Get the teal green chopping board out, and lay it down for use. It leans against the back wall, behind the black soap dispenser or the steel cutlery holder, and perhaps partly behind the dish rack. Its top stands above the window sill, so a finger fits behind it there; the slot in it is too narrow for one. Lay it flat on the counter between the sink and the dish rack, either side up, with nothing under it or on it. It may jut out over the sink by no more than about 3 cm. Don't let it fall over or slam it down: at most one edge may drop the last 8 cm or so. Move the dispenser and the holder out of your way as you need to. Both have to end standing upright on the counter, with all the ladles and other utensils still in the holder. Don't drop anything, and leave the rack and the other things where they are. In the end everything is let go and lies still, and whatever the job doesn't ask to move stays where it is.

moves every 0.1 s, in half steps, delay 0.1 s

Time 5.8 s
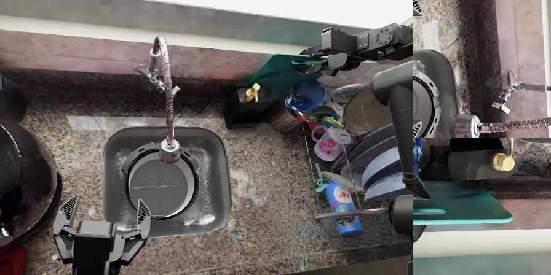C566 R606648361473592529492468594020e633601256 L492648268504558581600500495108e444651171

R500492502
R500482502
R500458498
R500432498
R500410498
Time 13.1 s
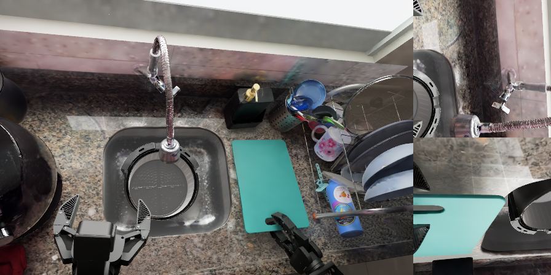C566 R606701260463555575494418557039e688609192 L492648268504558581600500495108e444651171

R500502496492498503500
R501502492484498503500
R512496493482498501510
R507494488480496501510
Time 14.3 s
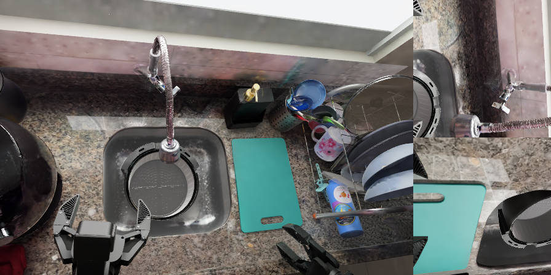C566 R609692250459566563494429570070e688594172 L492648268504558581600500495108e444651171

R500436528508500499532e490470475
R499452522506500500519e493476484
R503478510504500500511
R502494502
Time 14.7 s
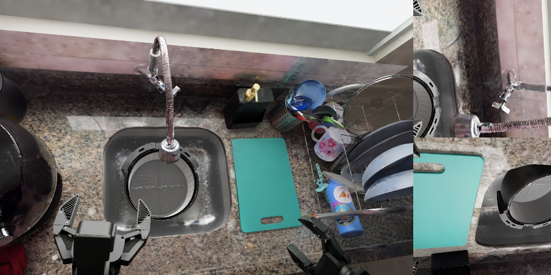C566 R608681255459563566494426567105e686589166 L492648268504558581600500495108e444651171

hold
R504502500
R504502500
R504502500
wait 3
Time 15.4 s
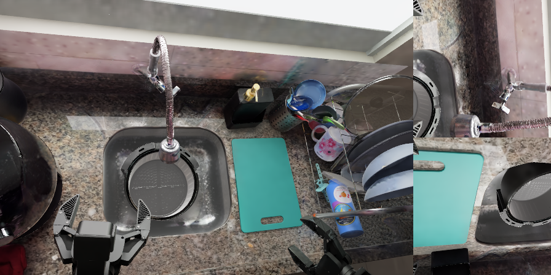C566 R609681255459562567495425566108e686589166 L492648268504558581600500495108e444651171

hold
hold
hold
hold
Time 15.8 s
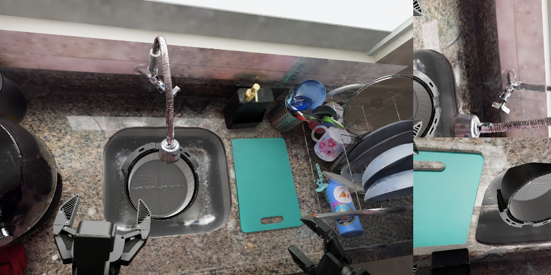C566 R609681255459562567495426567108e686589166 L492648268504558581600500495108e444651171

hold
hold
hold
hold
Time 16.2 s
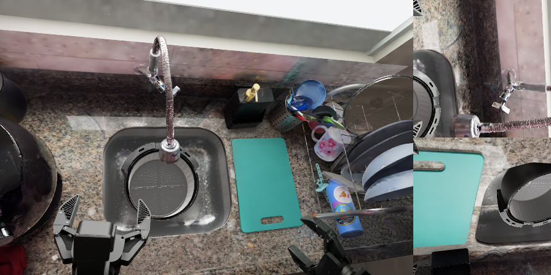C566 R609681255459562567495426567108e686589166 L492648268504558581600500495108e444651171

hold
hold
hold
hold
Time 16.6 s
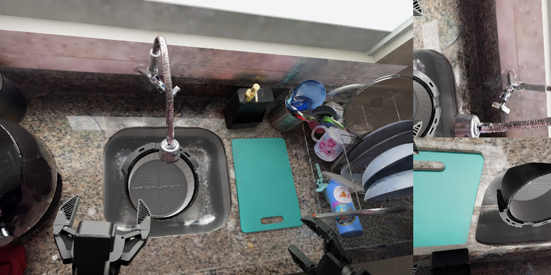C566 R609681255459562567495426567108e686589166 L492648268504558581600500495108e444651171

done
